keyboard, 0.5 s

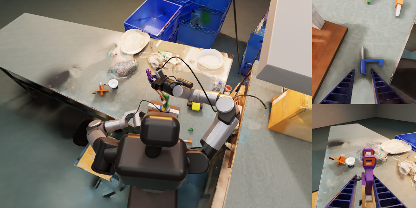R -27 893 701, -70 28 66, 68 -1 73, 33. L 63 1201 453, 63 78 6, 9 1 -100, 35. Camera 1221, 1 87 49, 100 -1 0

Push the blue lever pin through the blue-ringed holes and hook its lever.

R> x33 L> d5 f5 x1
